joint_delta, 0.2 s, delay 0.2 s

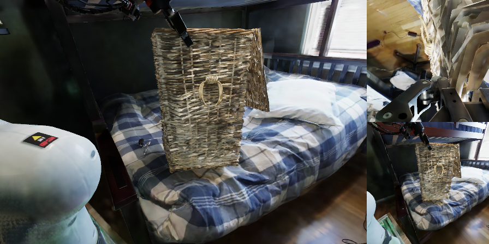R joints 24 -22 -1 -124 -32 112 74, 498 84 535, 35 -36 -86, 68 74 -4, 22. Camera 19 -300 573, 65 60 -46, 63 -77 -10

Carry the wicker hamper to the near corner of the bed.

R493358516335465566563478
